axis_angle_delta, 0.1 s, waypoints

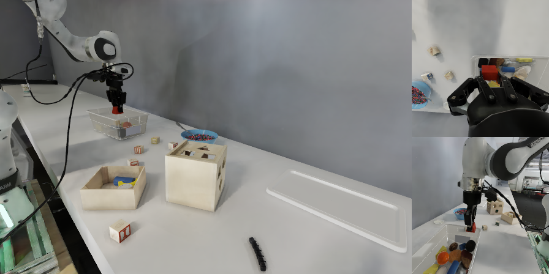R 464 260 150, 2 -2 -100, -15 99 -2, 40. Camera 59 -748 357, 68 66 -32, 70 -71 4

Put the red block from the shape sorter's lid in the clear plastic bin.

position: 1.9 3.2 -2.9; rotation: 0.49 0.64 0.60 1.8; gripper: 0.0
